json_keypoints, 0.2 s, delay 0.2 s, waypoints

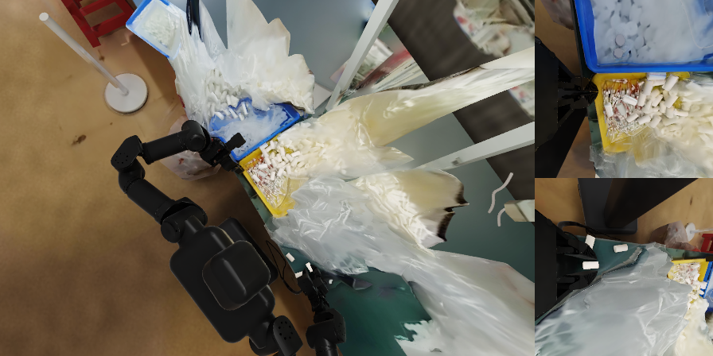R 233 -221 47, 26 45 -86, 97 -13 23, 26. L 279 317 39, 20 -44 -87, -12 -90 43, 0. Camera 212 46 1458, 10 12 -99, 77 -64 0
{"right": {"points": [202.3, -274.3, 149.4, 211.3, -217.9, 41.4, 255.4, -223.6, 51.7]}, "left": {"points": [254.5, 370.2, 144.0, 277.6, 308.0, 43.5, 280.0, 325.9, 34.9]}}

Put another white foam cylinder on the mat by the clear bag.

{"right": {"points": [198.0, -179.7, 197.2, 197.9, -119.7, 90.5, 244.1, -122.2, 99.6]}, "left": {"points": [254.8, 368.5, 144.7, 278.1, 307.5, 43.5, 280.4, 325.5, 35.1]}}
